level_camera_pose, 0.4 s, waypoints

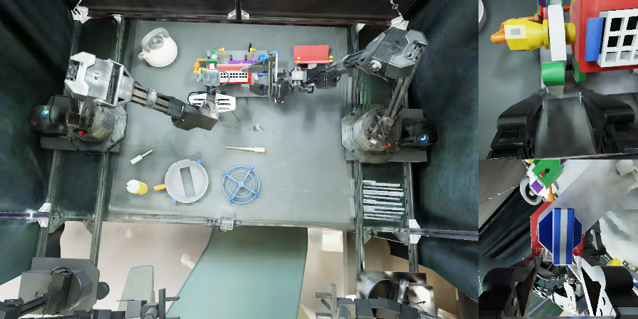R 20 900 434, -99 11 4, 5 73 -69, 45. L -85 988 421, 0 71 71, 100 1 -1, 39. Camera 1016, 0 98 18, 100 0 0
R505725359401511504505573431045 L479747355500571571600501499039

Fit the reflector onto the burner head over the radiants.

R513719358401511504505572431045 L476741350503571570600501494039
